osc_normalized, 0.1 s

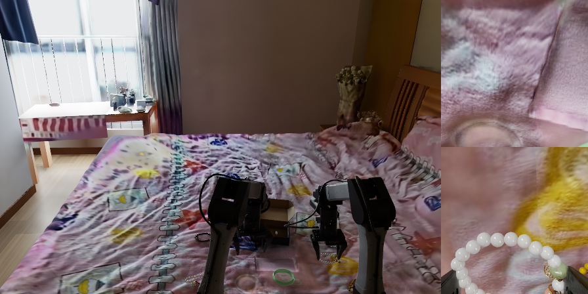R 294 -214 86, -9 -6 -99, -12 -99 7, 68. L 342 57 88, -5 2 -100, 13 -99 -3, 98. Camera -704 233 897, 93 -6 -36, -6 -100 0

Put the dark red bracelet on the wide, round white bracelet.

[-0.024, 0.087, 0.002, -0.012, -0.012, -0.114, -0.29, 0.059, 0.067, 0.014, -0.002, -0.006, 0.018, -1.00]
